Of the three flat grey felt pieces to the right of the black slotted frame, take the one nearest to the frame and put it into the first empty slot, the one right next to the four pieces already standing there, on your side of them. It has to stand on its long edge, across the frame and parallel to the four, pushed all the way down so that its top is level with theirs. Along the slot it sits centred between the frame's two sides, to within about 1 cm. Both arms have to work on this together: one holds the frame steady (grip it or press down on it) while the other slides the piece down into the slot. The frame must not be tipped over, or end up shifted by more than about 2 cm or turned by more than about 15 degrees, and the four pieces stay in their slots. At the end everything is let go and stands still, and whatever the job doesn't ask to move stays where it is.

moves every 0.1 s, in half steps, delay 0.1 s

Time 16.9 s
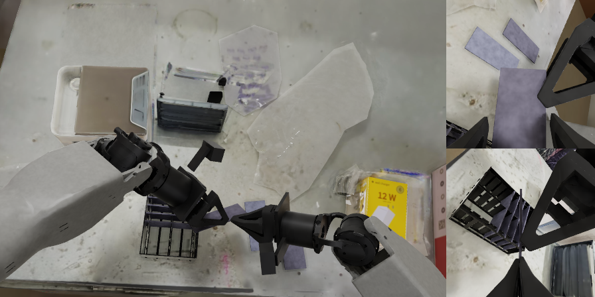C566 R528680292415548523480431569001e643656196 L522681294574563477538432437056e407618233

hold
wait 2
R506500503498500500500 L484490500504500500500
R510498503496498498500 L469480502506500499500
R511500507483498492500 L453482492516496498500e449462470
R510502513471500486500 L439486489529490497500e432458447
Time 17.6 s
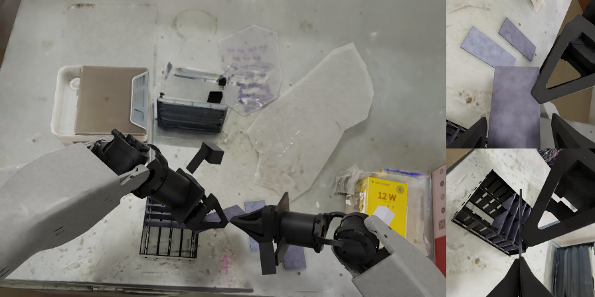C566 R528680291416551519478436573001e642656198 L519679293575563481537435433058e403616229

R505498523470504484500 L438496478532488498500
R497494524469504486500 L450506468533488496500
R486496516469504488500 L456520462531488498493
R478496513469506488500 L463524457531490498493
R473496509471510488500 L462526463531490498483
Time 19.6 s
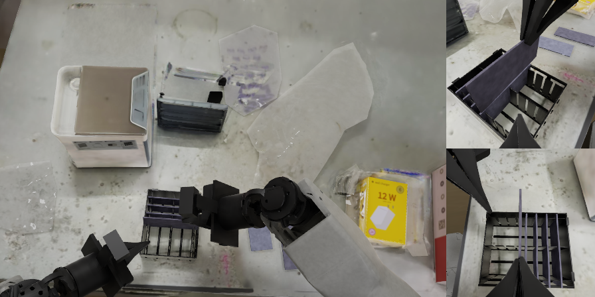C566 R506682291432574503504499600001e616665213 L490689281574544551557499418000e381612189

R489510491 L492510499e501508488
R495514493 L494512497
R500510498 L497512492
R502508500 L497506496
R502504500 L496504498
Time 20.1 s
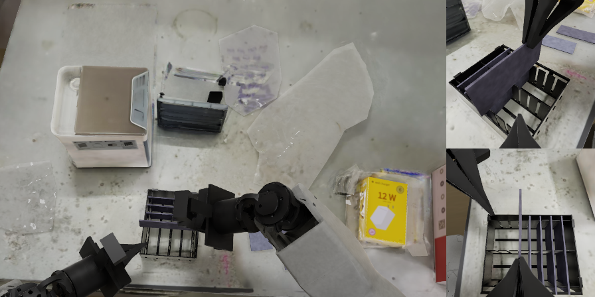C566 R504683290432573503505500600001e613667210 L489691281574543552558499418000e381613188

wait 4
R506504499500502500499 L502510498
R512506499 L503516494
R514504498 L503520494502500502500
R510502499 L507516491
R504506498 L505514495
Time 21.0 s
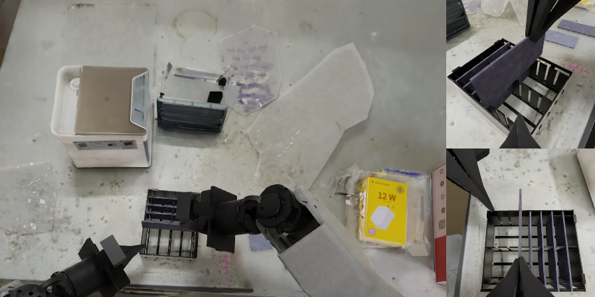C566 R506685289432574504506501600001e613667209 L489694280573544552557501418000e381614188

R496508498e488508486 L502514498
R495508495e484510484 L500514500
R495506495 L502512498
R495504495 L504510497
R498504498 L502508498
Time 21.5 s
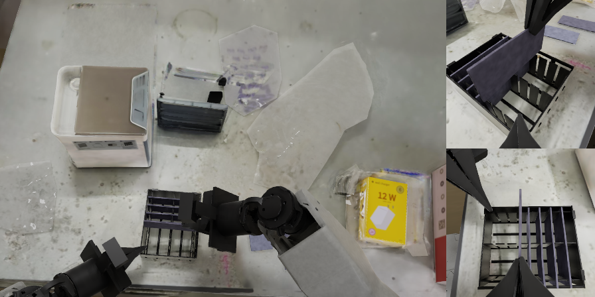C566 R506686290433574505507500600001e612668207 L489696281573544552558501418000e382615188

L502506498
L500506496
L500504496
L500504496
L500504496
L500504496
L500504496
L500504498
L500504498
L500504498
L500504498
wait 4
R498500498 L500504498
R497502496 L500506498
R497504496 L498506498
R496504498 L498504498
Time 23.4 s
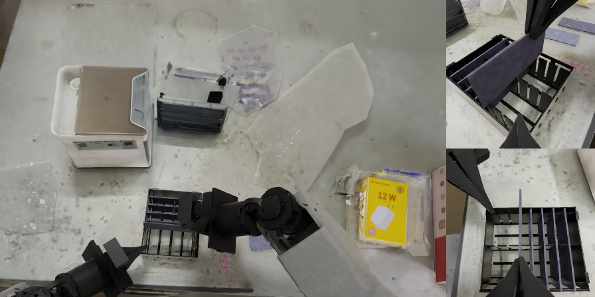C566 R506687289432573504506500600001e612668207 L489696281574542553558501418000e382616188

R498508498 L498506498
R498510500e488508484 L498506498
R500512500e486508484 L498504498
R498516498 L498504498
R500514498 L498504498
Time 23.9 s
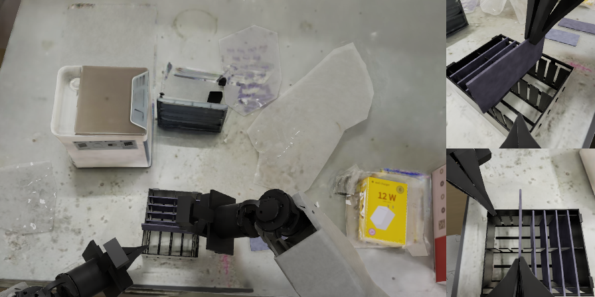C566 R505688289431573504506500600001e610669205 L489696281574542553558501418000e382616188

R502510498 L498504498
R502508500 L498504500
R504508500
R502508500 L498504498
R502508500 L498504498
R502506500 L498504500
R502506500
R502506500 L498504500
R502506500
R502504500
R500504500
R500506500
R502504500 L498504498
R502504500
R502504500 L498504498
R506496503
R509488505 L498504500
R512490503
R514494504
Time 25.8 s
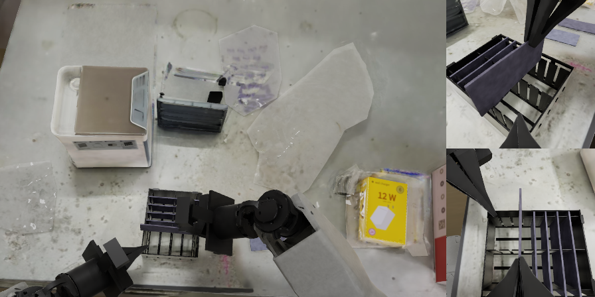C566 R505688289432573504506500600001e609670204 L489696281574542553558501418000e382616188

R508498503
R502500500e489506489 L498504498
R502502500e488506486
R500508498 L498504500
R500510500 L498504500
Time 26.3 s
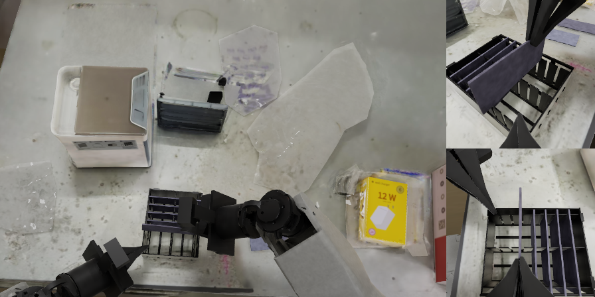C566 R506688289431573504506500600001e608670203 L489696281574542553558501418000e382616188

R502512500 L498504498
R502512500 L498504498
R502512500 L498504500
R504512500 L498504500
R504512500 L498504498
R504512500 L498504498
R502510500 L498504500
R502510500 L498504500
R504512500
R504512500 L498504500
R502510500 L498504498
R502510500 L498504500
R502510500 L498504500
R504510500 L498504500
R504500500501502494499 L498502500
R504490500499502488499 L498502498
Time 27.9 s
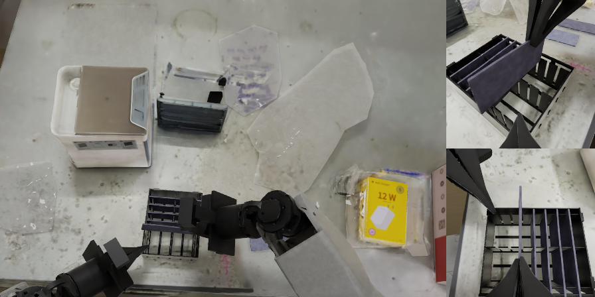C566 R506689289431573504506500600001e608670204 L489696281574542553558501418000e382616188

R502488502500500486499 L498504498
R503490504499498488499 L498504500
R506496503501500494499e493500505 L498504500
R508500503e487506490 L498504498
R500504498 L496504500
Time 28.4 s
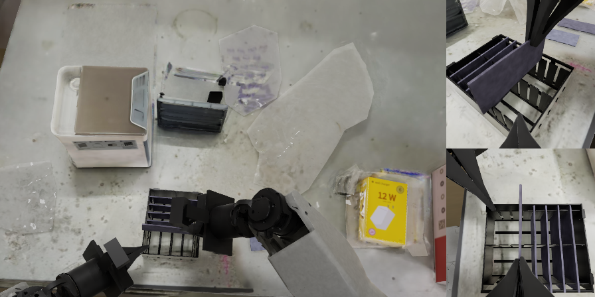C566 R506688289438578504506500600001e608670206 L489696281574542553558501418000e382616188

R498506498 L498504500
R500508500 L496504498
R500514500 L496504500
R502514500e483506488 L498504500
R504512500e485506490
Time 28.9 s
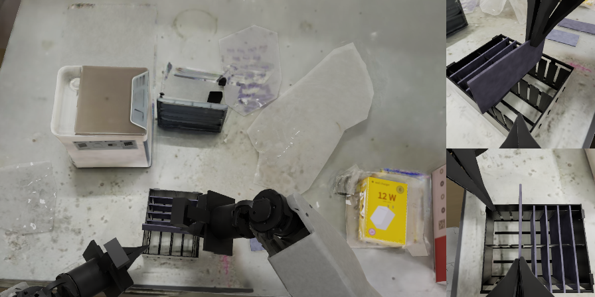C566 R506688289437578505506499600001e607670205 L489696281574542553558501418000e382616188

R504512500 L498504500
R502510498 L498504498
R502510498 L498502500
R502510498 L496504500
R504510498 L496504498
R504510498 L498504500
R502510498 L498502500
R502510498 L496502500
R504510498 L496504500
R504510498 L496504500
R504510498 L498504500
R504500498497500494499 L498504498
R506488497497500488499 L498504498
R508488499500498486499 L496504500
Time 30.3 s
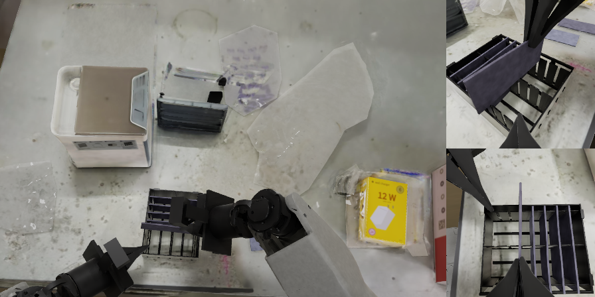C566 R505689289439579505507499600001e605671204 L489696281574542553558501418000e382616189

R510488501499498488499e496496518 L496504500
R508494503499498494499e484504500 L498504500
R502500502 L496504500
R496502500 L496504500
R498504502 L496504500
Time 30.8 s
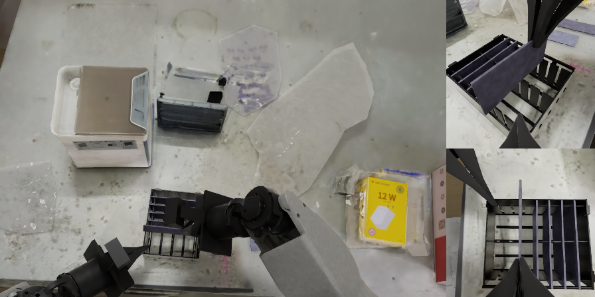C566 R506689288445583503506500600001e603671206 L490696281574542553558501418000e382616189

R498508502e474510481
R500512502e469512476
R498512500
R495502493
R498490498
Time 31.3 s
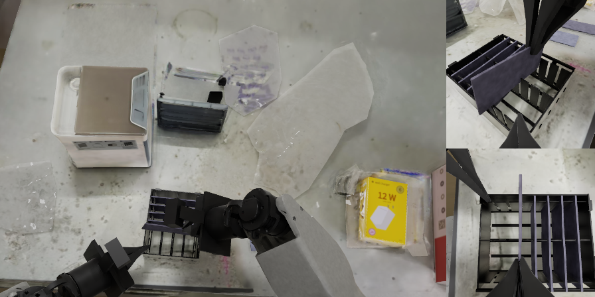C566 R507692289446584504508500600001e599672203 L490696281574542553558501418000e382616189

R498490500
R498490500
R498492500
R498494500
R498496500
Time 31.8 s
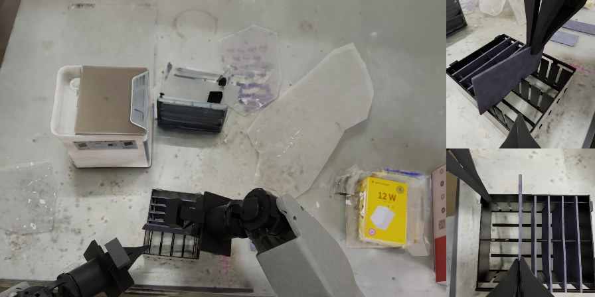C566 R507692288445584504507500600001e600672203 L490696281574542553557501418000e382616189

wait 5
R500496496500502498499
R501494494500506496499
R506492497501504494499
R512490503501502492499e488502501
R513494506501500492499e484502498
R505494507501502494499 L496504500
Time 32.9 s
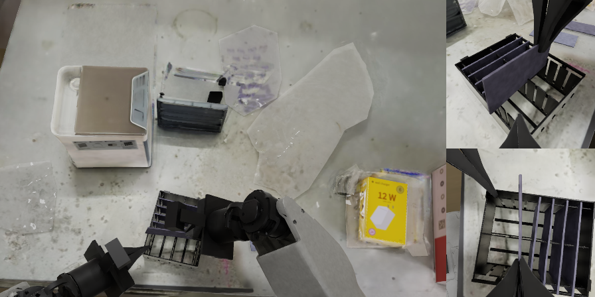C566 R509690287450586503508501600001e600672203 L490696281574542552557501418000e382616189

R501496506
R503498506
R503498508
R503498508
R501500506
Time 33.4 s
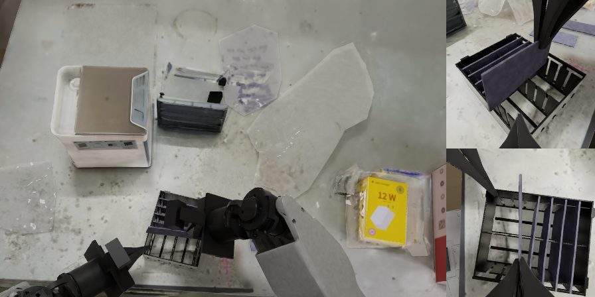C566 R509690287450587503508502600001e599672203 L490696281574542552557501418000e382616189

R502500504
hold
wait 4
R500496502501500494499
R498492502500500486499
R496484502498504482499
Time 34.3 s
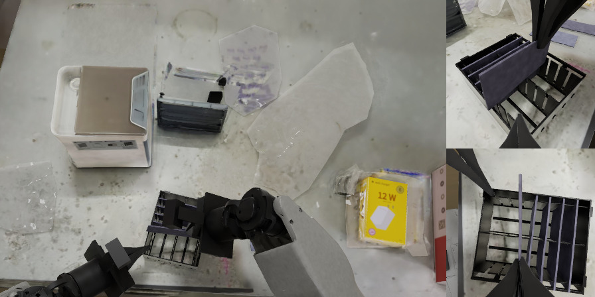C566 R508690287455589503509501600001e598672204 L490696281574542552557501418000e382616189

R500480502500510484499e485496522
R504488497501514488499e456512477
R500498486500516496499
R487506472496506502499
R485508472496502502499
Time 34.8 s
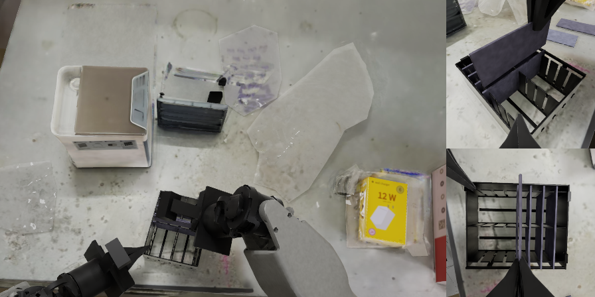C566 R510687289465593510519496598001e593672204 L490696281574542552557501418000e382616189

R495504487500506500499e455510458
Re460508465
R486502484495500505499
R484504480494496503499
R499502494
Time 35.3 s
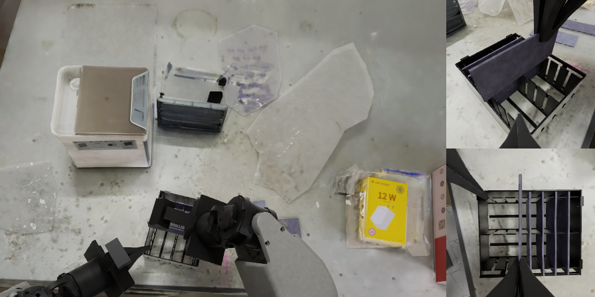C566 R507687286464593510522498597001e586674198 L490696281574542552557501418000e382616189

hold
hold
hold
R504502500
R508504503
R508502503e467504476
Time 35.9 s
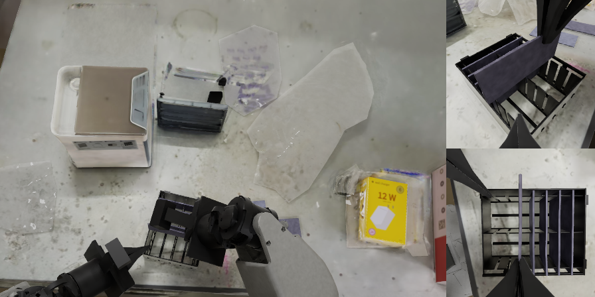C566 R508687286464593510522498597001e586674197 L490696281574542552557501418000e382616189

R504502500e455504468
R493502493
R483500488
R496500498
hold
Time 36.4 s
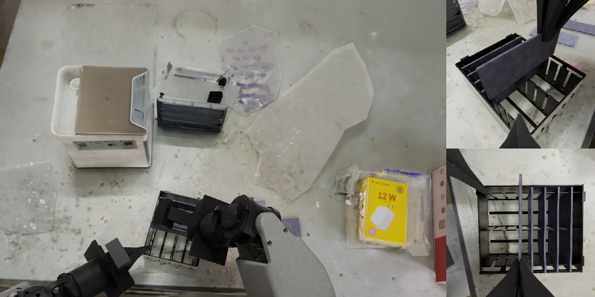C566 R509688286465593511523498597001e580675194 L490696281574542552557501418000e382616189

hold
R496502498
R495502493
R495502495e476502483
Re478502483
R495500495
R495498495
hold
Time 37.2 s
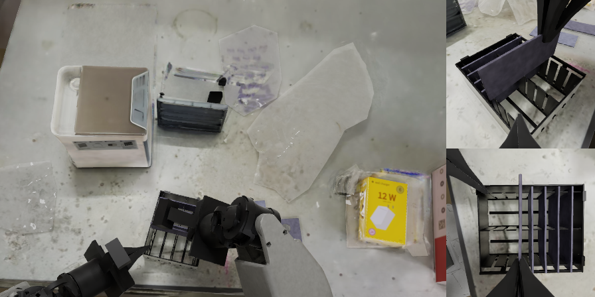C566 R509688286465593511523497597001e578675192 L490696281574542552557501418000e382616189

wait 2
R500502500500498500499
hold
R500506500e479500487
R500510502e474500483
R496510498
R496508498
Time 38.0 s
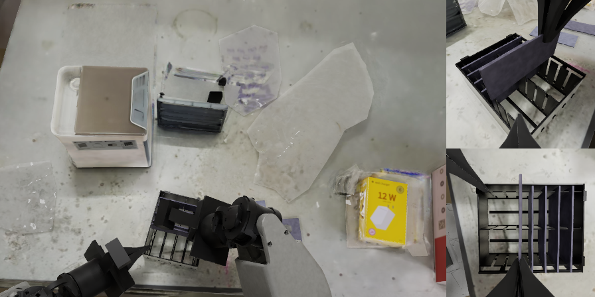C566 R509688286464593511522497598001e576675190 L490696281574542552557501418000e382616189

R500506498
hold
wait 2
R500506500
R500508500
R500512498
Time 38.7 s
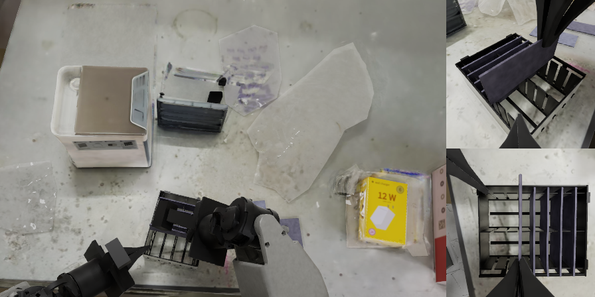C566 R509690286465593510522497598001e575675190 L490696281574542552557501418000e382616189

R500512500
R498508500
R500504498e489500493
Re491500493
hold
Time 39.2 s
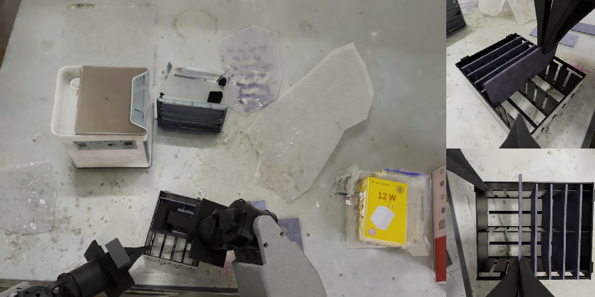C566 R509692286465593510521497598001e575675189 L490696281574542552557501418000e382616189

hold
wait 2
R498510500
R498522502
R500518500
R498518498
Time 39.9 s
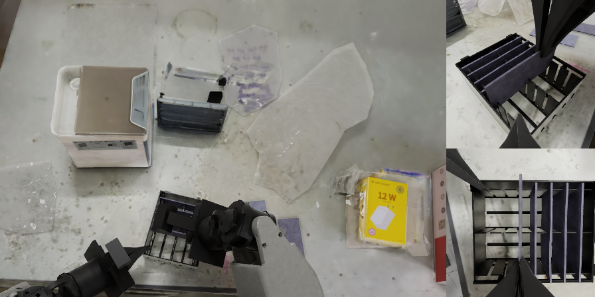C566 R509694286465593511521497598001e574675188 L490696281574542552557501418000e382616189

R498516500
R498518500498498500499
R498514498
R500512500
R500512500
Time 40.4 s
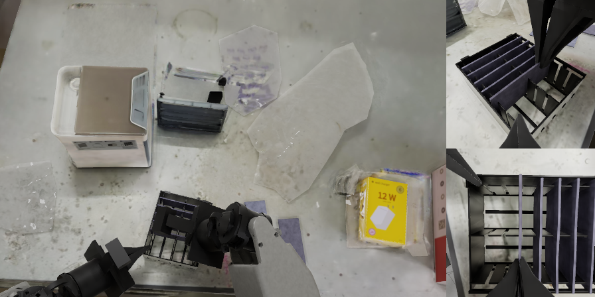C566 R509697286465593509521498598001e573675187 L490696281574542552557501418000e382616189

R500512500
R498510500
R498508500
R500506500
hold
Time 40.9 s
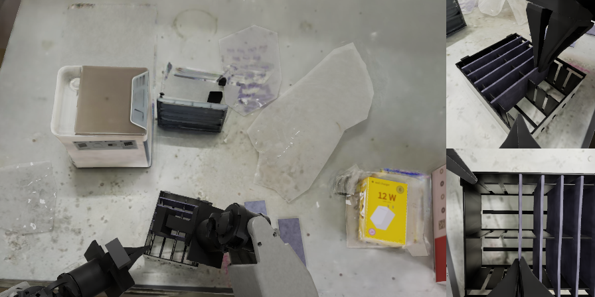C566 R509699286465593509521498598001e573675186 L490696281574542552557501418000e382616189

hold
hold
R500502502500496500499
R497502506500492500499
R497500512500488500499
R497504512500484500499
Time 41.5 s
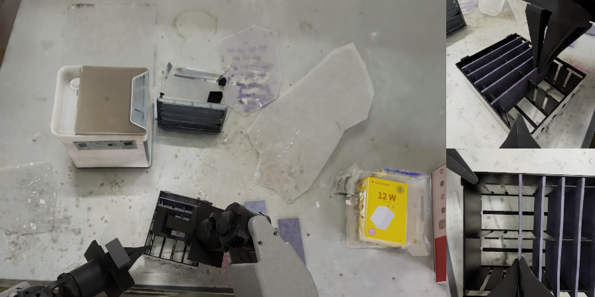C566 R509700286464593509518498598001e573675187 L490696281574542552557501418000e382616189

R496504514500482500499e527498540
R497504512500484498499e535498543
R501506508500490498499
R503506506
R504506502
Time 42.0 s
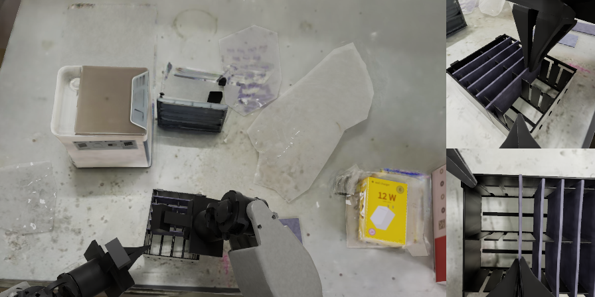C566 R507700289463593504507498600001e578675194 L490696281574542552557501418000e382616189

R504506500e509500507
R502506500e509500507
R502504502
R504504502
R502504502
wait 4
R502502498500500498499
R504502497500502496499
R505504495498504496499
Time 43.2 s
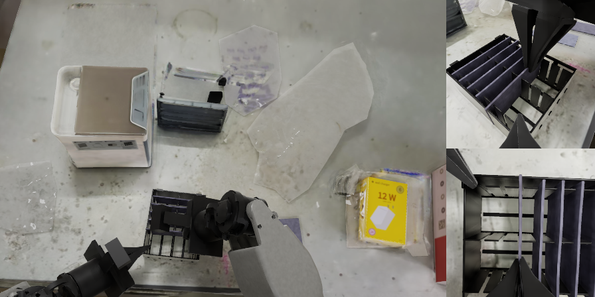C566 R507700289463593505506497600001e579675195 L490696281574542552557501418000e382616189

R505504495
R503504494
R503504494
R505504495
R504502497
R502502496
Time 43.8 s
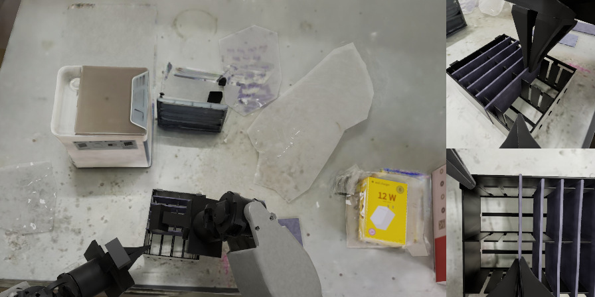C566 R507700289464593505508497600001e579675195 L490696281574542552557501418000e382616189

R502502496
R502502496
hold
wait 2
R500502498500502500514
R500502498500502500510
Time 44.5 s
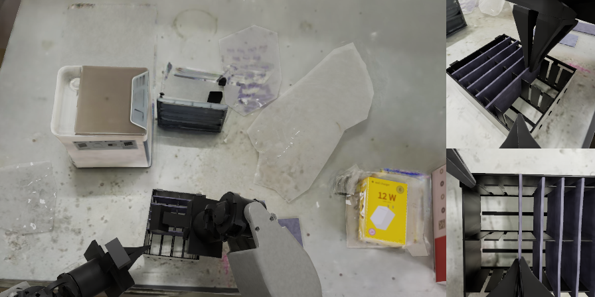C566 R508700289465593505508497600002e579675195 L490696281574542552557501418000e382616189

R498500498500500500507
R496496502
R498496502
R498496504
R497488506
R497482506
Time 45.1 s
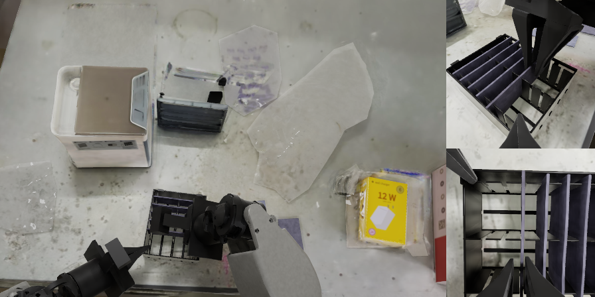C566 R508701288465594505508498600011e579675194 L490696281574542552557501418000e382616189

R499476506 L496494502
R497470506 L493488505
R497460508 L495480505
R497448510 L495470505
R503440510 L494444501500500498514
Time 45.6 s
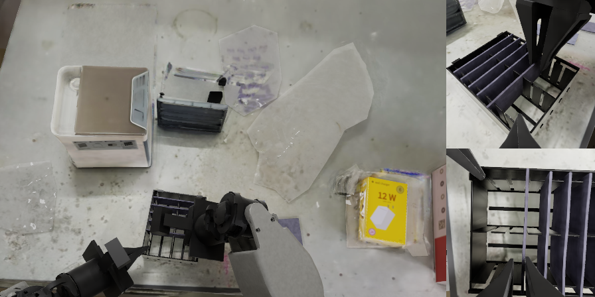C566 R508698287466594502508501600011e580675195 L489696280573544552557501418000e382615188

R509438507 L494418497502500496507
R523446509504500500511 L484410498507500495510
R533452508504500500511 L476410501509500493500
R529466510506502501516 L477432507509500495512
R529476514506502501510e537496514 L485450510509500495509
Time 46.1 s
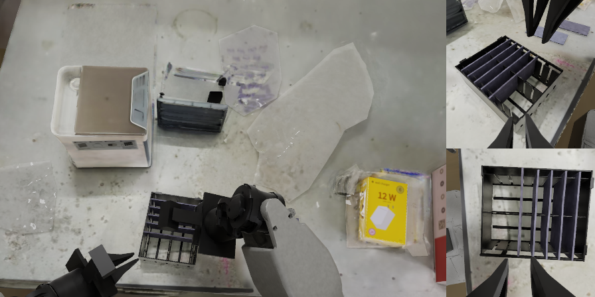C566 R513687286466594502508500600023e585674200 L483688275572548550558499418013e377607182

R515484508504500500505 L495458511509500493506
R506484503 L501458510509502493500
R508484503 L501458510507502493500
R515484506 L497458510507502495500
R507484507 L503458512509500495500
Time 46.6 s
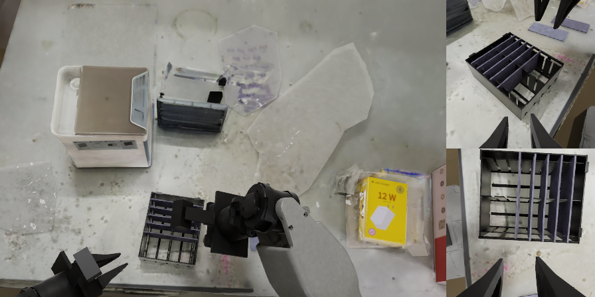C566 R518686287466594503508500600030e593673202 L479687273572548550558498418020e376604179

R499486506 L508460515509500493500
R495488505 L512462518509500493500
R495488505 L512464518509502493500
R493488505 L512464518509502493500
R496490503 L514464518509502493500
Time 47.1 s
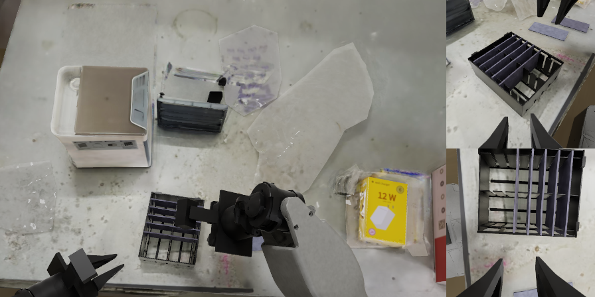C566 R518685287466594503508499600030e594673203 L478685273572547551558499418020e375603178

R498494504 L508474513506500497500
L505484507
L504492502
L502496502
hold
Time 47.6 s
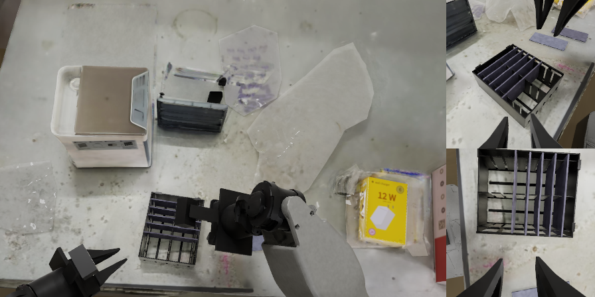C566 R518684288466594504508498600030e594673203 L480682275573545552558500418020e375602179

hold
hold
hold
hold
hold
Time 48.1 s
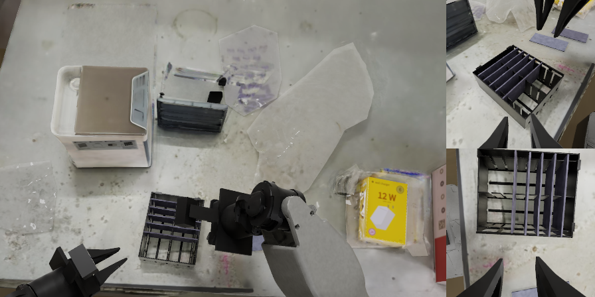C566 R518684288466594504508498600030e594673203 L480681275573544552558500418020e375602179

hold
hold
hold
hold
hold
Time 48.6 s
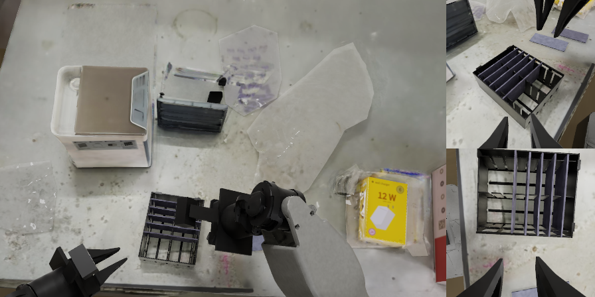C566 R518684288466594504508498600030e594673203 L480681275573544552558500418020e375602179

done
